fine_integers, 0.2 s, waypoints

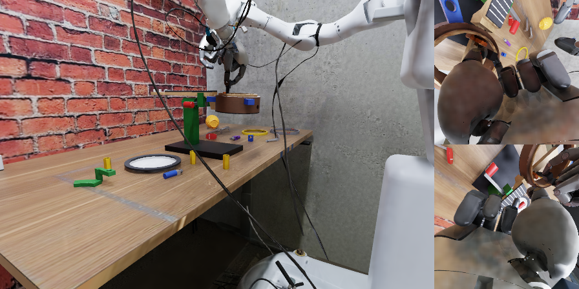R 570 -29 339, -50 5 -86, -83 -33 46, 23, tips -63 -146 228, -60 -176 227, -30 -140 134, -6 -137 139, 10 -146 127. L 481 23 263, 49 -3 -87, -2 -100 3, 11, tips -54 160 214, -54 180 216, -28 153 120, -7 157 116, 12 161 110. Camera 28 820 242, 52 -83 -22, -85 -53 0
57009,-2914,33882,22701,-16414,-6528,2328,-6333,-14614,22781,-5968,-17614,22655,-2963,-13976,13435,-600,-13695,13944,959,-14646,12709,48052,2289,26254,30084,-154,7956,1053,-5427,16024,21429,-5407,17988,21561,-2803,15328,11970,-748,15706,11629,1190,16124,11003

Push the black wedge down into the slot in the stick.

57031,-2892,33895,22702,-16427,-6531,2600,-6282,-14697,22755,-5966,-17609,22653,-2965,-13983,13424,-600,-13695,13944,959,-14646,12709,48483,2474,25914,29930,42,7869,0,-5437,16003,21440,-5398,17972,21555,-2805,15331,11965,-746,15703,11634,1190,16124,11003
